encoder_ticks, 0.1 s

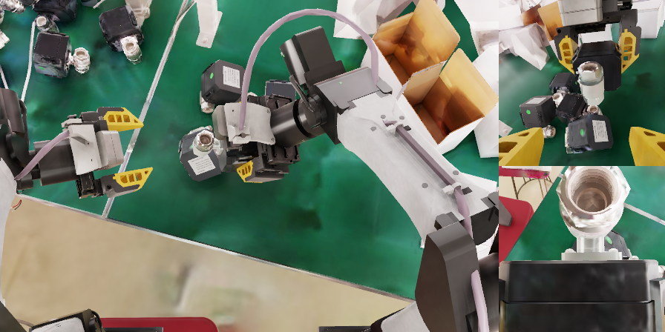R joints 22 95 71 -47 -37 -73, 294 0 156, 1 67 -75, 98 14 14, 66. L joints 16 77 53 -56 71 97, 266 142 216, 31 -89 -33, -94 -23 -27, 59. Camera -11 4 864, 36 -2 -93, -1 -100 2
2296,3129,2856,1512,1624,1221,66,2226,2925,2647,1408,2859,3149,59

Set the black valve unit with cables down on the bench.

2303,3123,2882,1521,1568,1159,50,2220,2920,2650,1402,2889,3130,58
